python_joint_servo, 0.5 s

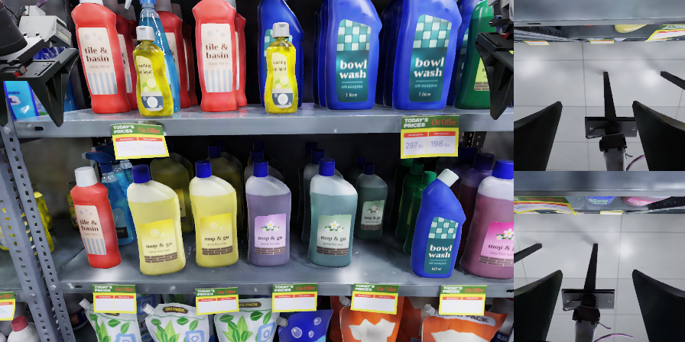R joints -11 85 110 -86 -6 -10, 277 -369 24, 50 1 -87, 1 -100 0, 87. L joints 12 85 111 -88 5 11, 270 378 25, 48 2 -88, 0 -100 -2, 87. Camera -143 5 76, 94 5 -33, 4 -100 -2
right.servo_j([-0.185, 1.483, 1.928, -1.507, -0.098, -0.171])
right.gripper.move(0.087)
left.servo_j([0.207, 1.481, 1.945, -1.538, 0.081, 0.189])
left.gripper.move(0.087)

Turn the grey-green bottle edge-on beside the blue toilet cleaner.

right.servo_j([-0.160, 1.224, 1.443, -1.132, -0.172, -0.212])
